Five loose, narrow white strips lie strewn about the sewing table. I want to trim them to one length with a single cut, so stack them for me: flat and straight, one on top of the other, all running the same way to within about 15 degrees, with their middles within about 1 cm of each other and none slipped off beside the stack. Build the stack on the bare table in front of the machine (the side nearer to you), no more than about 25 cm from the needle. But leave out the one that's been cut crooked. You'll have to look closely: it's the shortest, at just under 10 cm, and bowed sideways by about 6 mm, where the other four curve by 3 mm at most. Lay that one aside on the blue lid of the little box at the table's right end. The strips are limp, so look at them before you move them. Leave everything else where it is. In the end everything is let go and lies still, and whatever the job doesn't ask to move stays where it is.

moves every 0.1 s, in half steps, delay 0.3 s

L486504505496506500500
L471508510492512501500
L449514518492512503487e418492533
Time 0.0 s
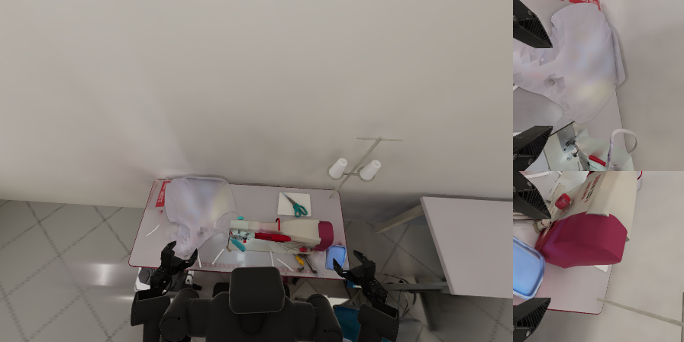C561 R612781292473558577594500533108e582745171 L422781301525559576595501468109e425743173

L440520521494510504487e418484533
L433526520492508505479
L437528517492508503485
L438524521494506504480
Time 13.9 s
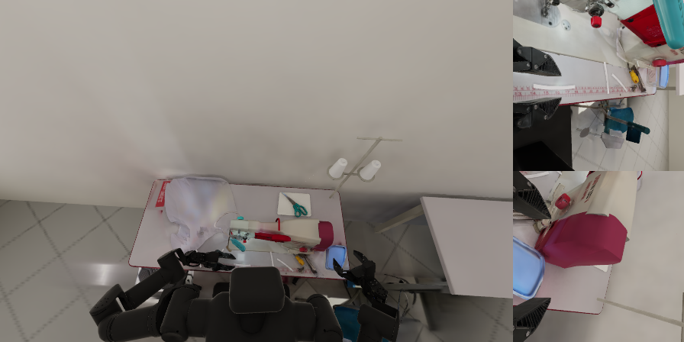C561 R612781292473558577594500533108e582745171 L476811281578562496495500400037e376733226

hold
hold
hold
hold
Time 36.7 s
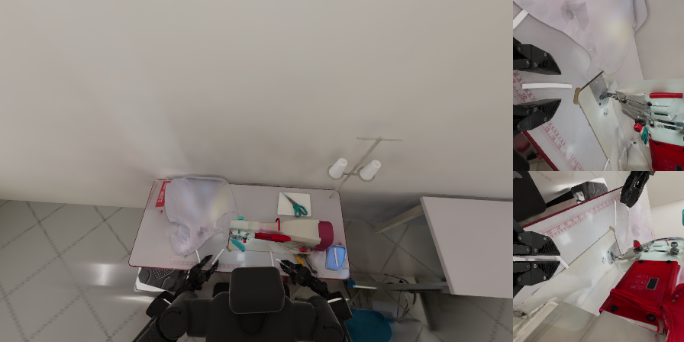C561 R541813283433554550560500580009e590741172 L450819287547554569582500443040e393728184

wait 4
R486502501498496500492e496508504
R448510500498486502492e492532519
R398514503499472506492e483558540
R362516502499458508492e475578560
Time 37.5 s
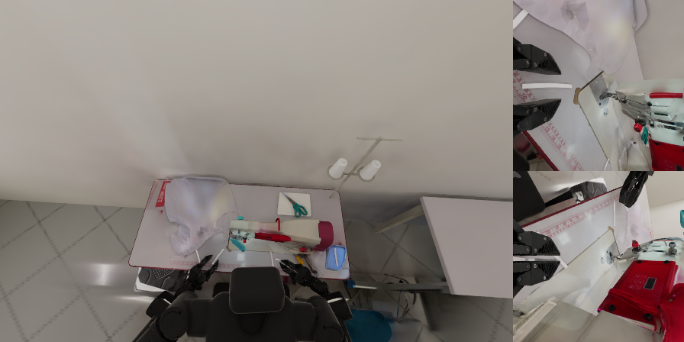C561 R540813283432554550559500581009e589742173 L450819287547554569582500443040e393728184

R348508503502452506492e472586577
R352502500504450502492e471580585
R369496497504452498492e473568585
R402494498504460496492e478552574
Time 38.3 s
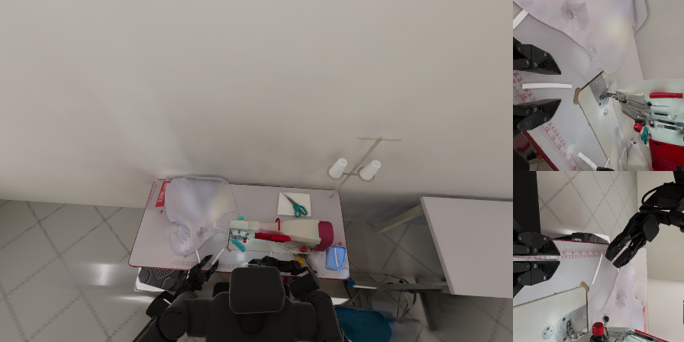C561 R496816281416554507508500600009e581765195 L450819287547554569582500443040e393728184

R500504496
R500504496
R500504496
R500502498
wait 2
R490506499
R478512500
R472512502
R472512504
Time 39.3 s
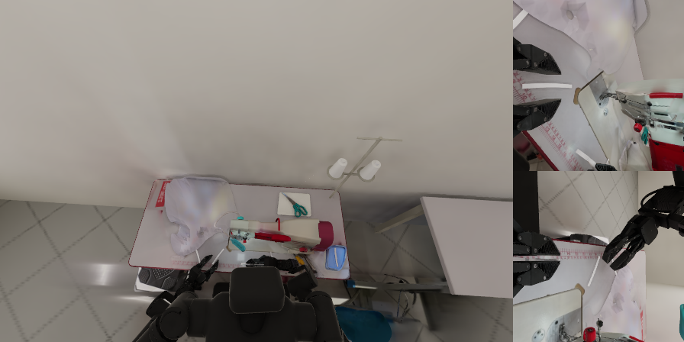C561 R494816281416554505506500600009e580766197 L450819287547554569582500443040e393728184

R474512504e504506520
R476514504e508506521
R480518502
R486510501
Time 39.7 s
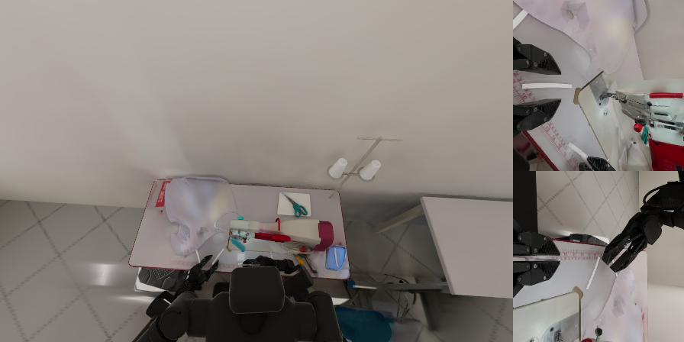C561 R490819281416554505506500600009e578768198 L450819287547554569582500443040e393728184

R490508503
R494510502
R496514502e509502513
R496514502e513502515
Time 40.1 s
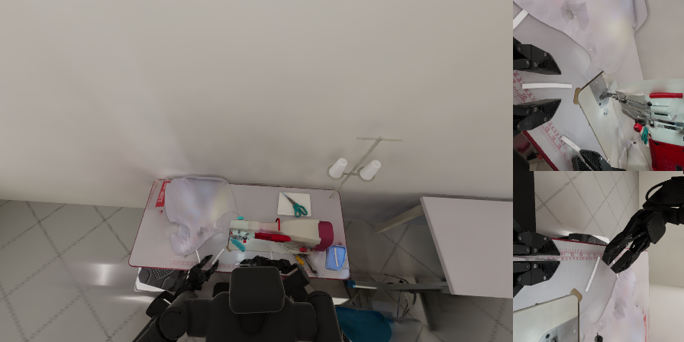C561 R485822281416554505506500600009e579769201 L450819287547554569582500443040e393728184

R500514502
R500512502
R500510502
R500506500
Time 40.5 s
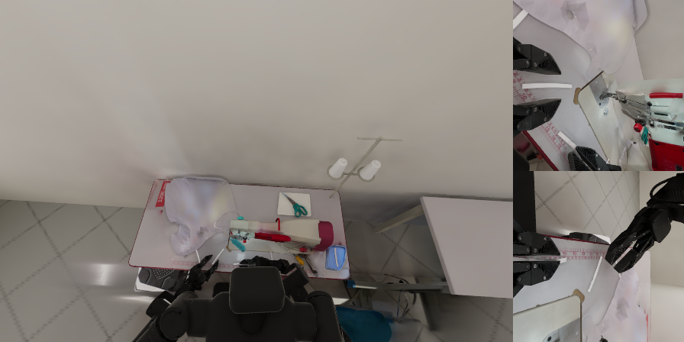C561 R485825281416554505506500600009e580769203 L450819287547554569582500443040e393728184

R498502502500500500516
R498500502500500500516
R500498502500500500513
R500498502500500500505
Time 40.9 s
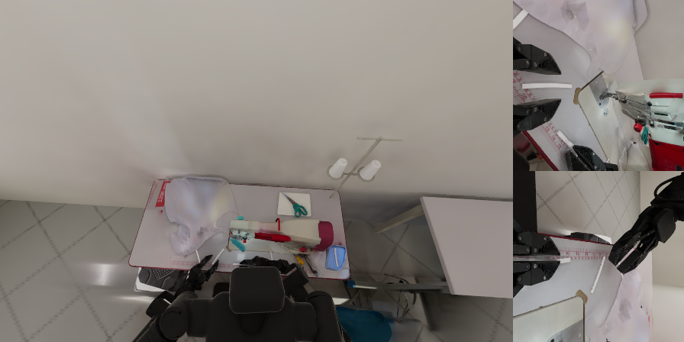C561 R485827281416554505506500600010e580769203 L450819287547554569582500443040e393728184

hold
hold
hold
hold
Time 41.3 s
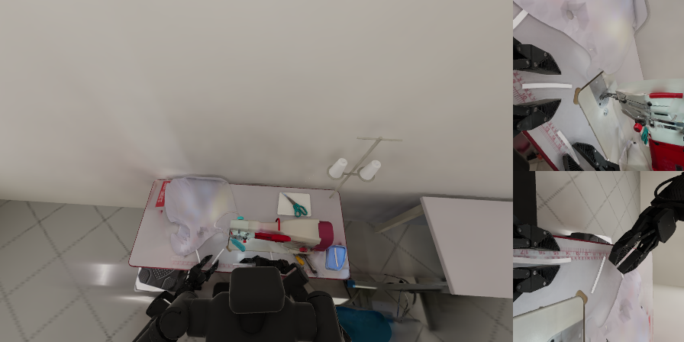C561 R485827281416554505506500600023e580769204 L450819287547554569582500443040e393728184

R500488500
R500476500
R500478500
R512484501500500500509
R524486498500500500509e524490498
R528486500500500498506e526488496
R526488498500500498510
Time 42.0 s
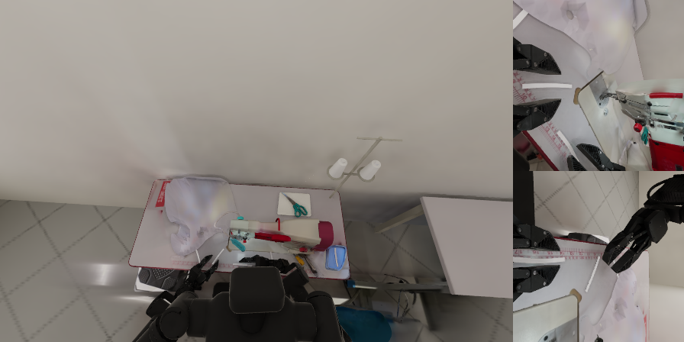C561 R485823281416554505506500600024e581769203 L450819287547554569582500443040e393728184

R524484500500500500509
R526486498500500500507
R516494501
R506500499
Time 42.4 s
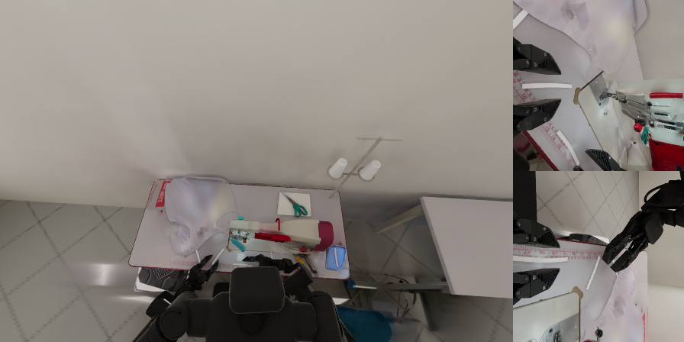C561 R489819281416554505506500600035e584767202 L450819287547554569582500443040e393728184

hold
hold
R502500500500502500500e502498496
R498498502502508502500e499496488
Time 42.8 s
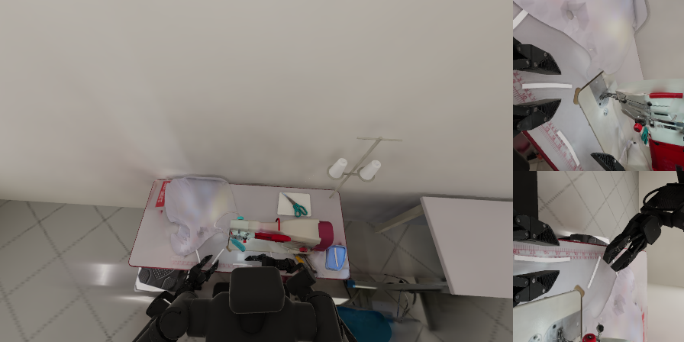C561 R491818281416554505506500600039e586766201 L450819287547554569582500443040e393728184

R493498507502514506500e494494478
R489494509503520508500e492492471
R491494513501528510500e489488463
R493490513501534510500e486484455
R501492516501538510500e484480449
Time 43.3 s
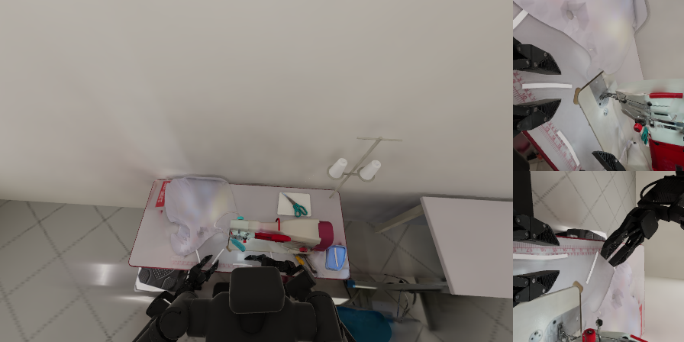C561 R491818282415552510511499599039e585766200 L450819287547554569582500443040e393728184

R509492515501542510500e482476447
R521494516499548508500e481472443
R533496511497550508500e479466444
R547500506497552506500e479464444
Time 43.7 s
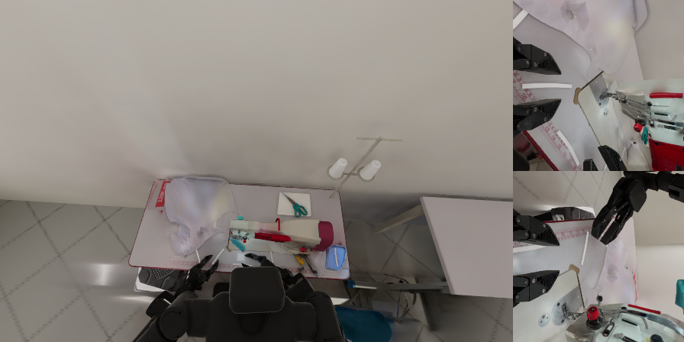C561 R490816287417546532535498594039e583763191 L450819287547554569582500443040e393728184

R560506501494552502500e479460444
R568508494492552501500e480458448
R575510488492552499500e480458452
R578512477490550497500e480456455
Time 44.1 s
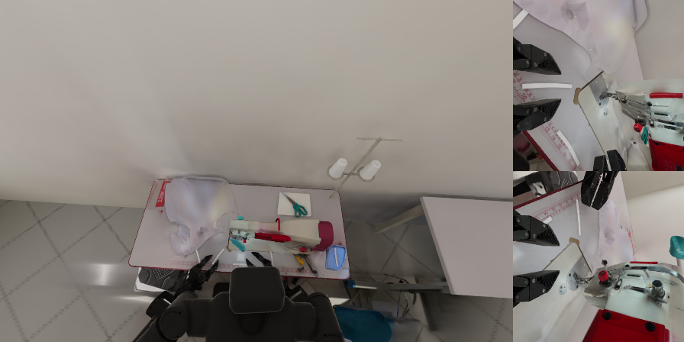C561 R500815291436542564571501571039e578755179 L450819287547554569582500443040e393728184

R578514471490546497500e483458459
R574512468490540495500e483460465
R567512466492534495500e486464471
R558508469492530495500e488470477
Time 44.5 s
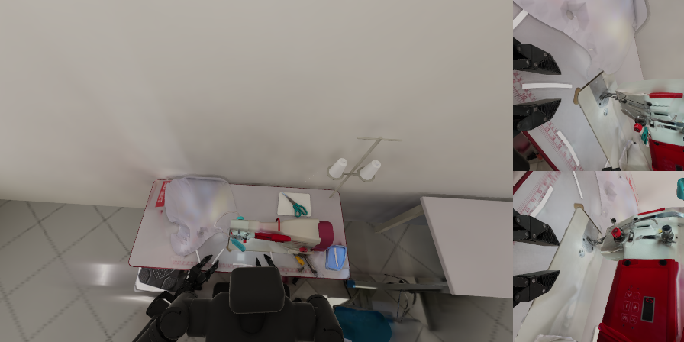C561 R516817289464547581592502539039e575747170 L450819287547554569582500443040e393728184

R544508472494522495500e493478485
R523504484496512498500e495486490
R505502492e496494496
hold
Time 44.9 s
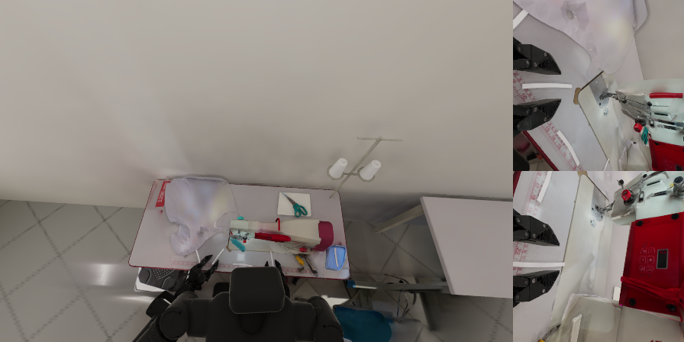C561 R530819284487553584599500516039e572741164 L450819287547554569582500443040e393728184

hold
hold
hold
R501510508
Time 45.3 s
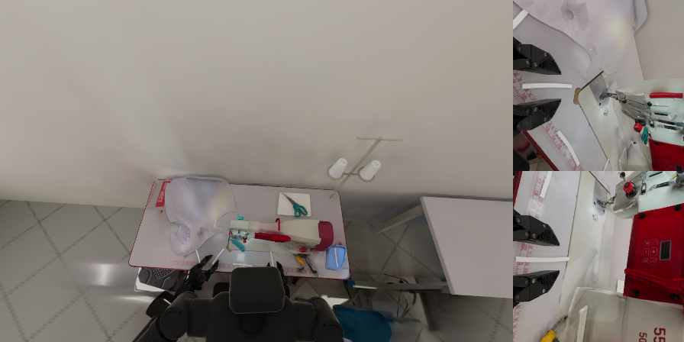C561 R531819282490554584599500513039e572740164 L450819287547554569582500443040e393728184

R499518516
R500520522e524532528
R502514518e534528527
R495514516502496500488
R495522514500498500488
R499522512500500500487
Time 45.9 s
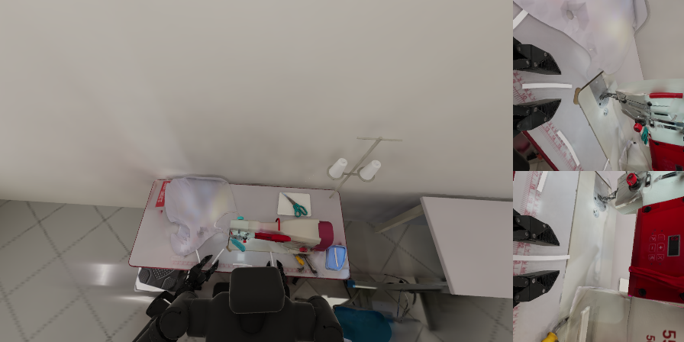C561 R532822285490554583599500511039e573743166 L450819287547554569582500443040e393728184

R499518510500500500493e518520523
R499514506e524516522
R497508506
R496508502
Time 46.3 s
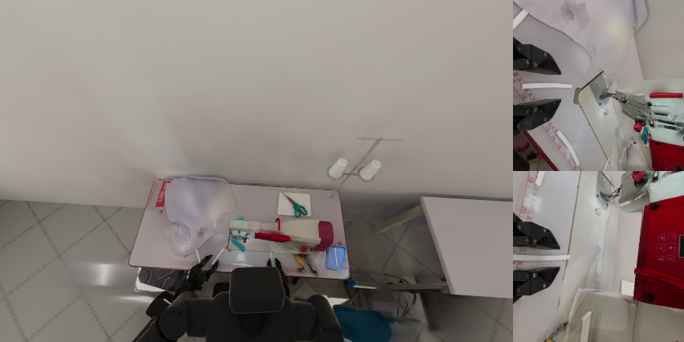C561 R531826287490554583599500512027e575747170 L450819287547554569582500443040e393728184

R498506500
R500504500500500500475
R500504500500500500475e511504507
R500504498500500500485e511504507
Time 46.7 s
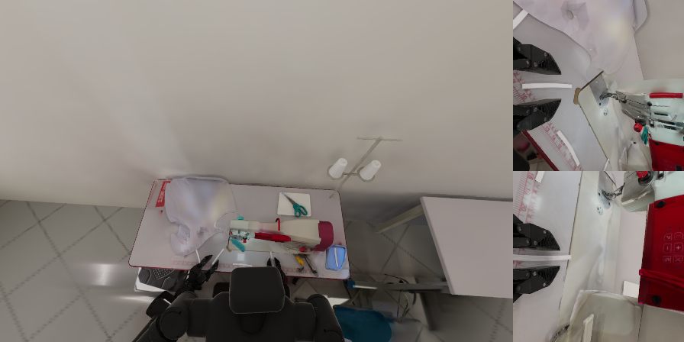C561 R531828288490554583599500512025e577749172 L450819287547554569582500443040e393728184

R500504498500498500492
R500504498500500500492
R500504498500500500492
R502492498
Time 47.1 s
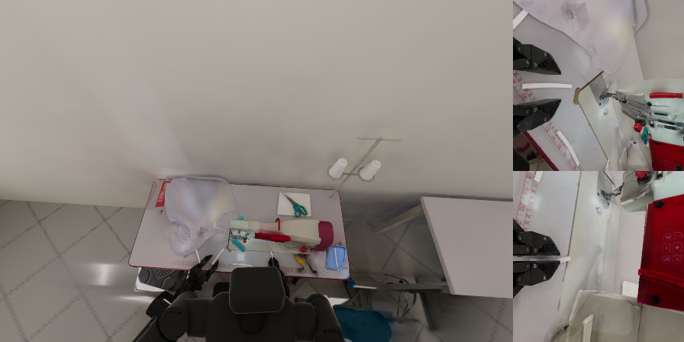C561 R531828288490553584599500512009e578749173 L450819287547554569582500443040e393728184

R502480498
R500470500
R502466504
R502466504
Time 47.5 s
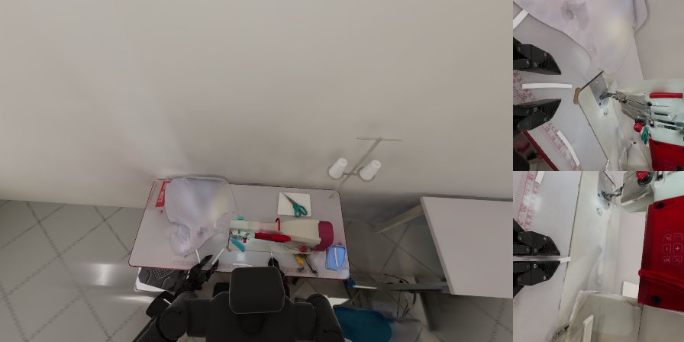C561 R531827288489554583599500513009e579749173 L450819287547554569582500443040e393728184

R502466504
R502464504
R502464504
R502466504
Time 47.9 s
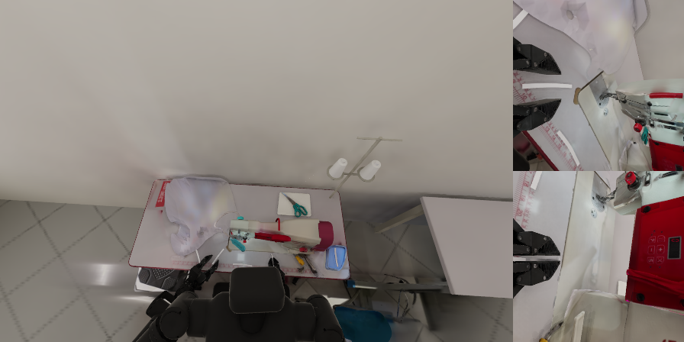C561 R531822288489554583599500513009e580747171 L450819287547554569582500443040e393728184

R502480504
R502490504
R502494504
R502494504
